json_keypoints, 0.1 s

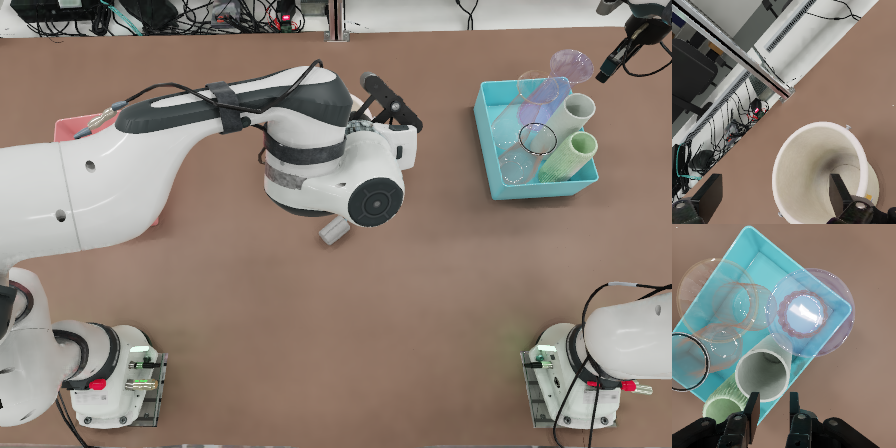R 578 -597 293, -2 3 -100, 66 -75 -4, 26. L 419 -18 385, 80 9 -59, -37 -71 -60, 86. Camera -62 -14 1057, 35 2 -94, 0 -100 -2
{"right": {"points": [580.5, -600.7, 413.1, 562.4, -579.8, 294.0, 593.0, -614.4, 292.3]}, "left": {"points": [323.2, -28.8, 456.4, 399.8, -55.7, 353.3, 438.8, 19.3, 417.3]}}

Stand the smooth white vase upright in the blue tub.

{"right": {"points": [581.9, -602.6, 416.4, 563.5, -583.8, 297.1, 593.8, -618.4, 295.8]}, "left": {"points": [323.4, -29.0, 456.4, 399.8, -55.8, 353.2, 439.0, 19.1, 417.2]}}
